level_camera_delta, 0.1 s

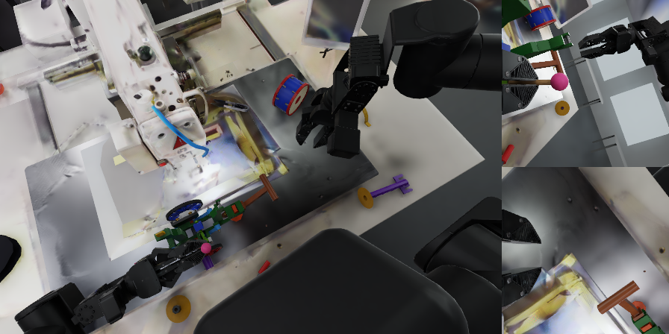R 134 579 319, -14 99 1, -98 -14 15, 30. L -107 638 79, 88 2 47, 44 33 -84, 6. Camera 757, 0 92 39, 100 0 0

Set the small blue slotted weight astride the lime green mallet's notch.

R500500500500500500501 L500502500500500500494
